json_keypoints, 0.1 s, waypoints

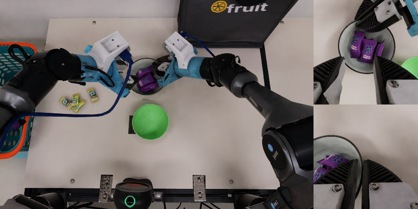R 429 -23 202, 39 65 -65, 76 -63 -18, 7. L 365 62 274, 32 -47 -82, -78 -62 6, 40. Camera 109 -25 847, 27 1 -96, 0 -100 -1
{"right": {"points": [382.7, -101.8, 279.8, 419.1, -14.8, 204.3, 439.6, -31.7, 199.5]}, "left": {"points": [327.6, 118.5, 372.5, 342.1, 43.0, 275.6, 388.8, 80.1, 272.1]}}

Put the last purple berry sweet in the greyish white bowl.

{"right": {"points": [381.9, -101.0, 279.9, 421.8, -16.7, 203.8, 436.8, -29.4, 200.2]}, "left": {"points": [308.4, 190.1, 381.7, 334.0, 120.1, 283.2, 370.3, 166.7, 277.3]}}
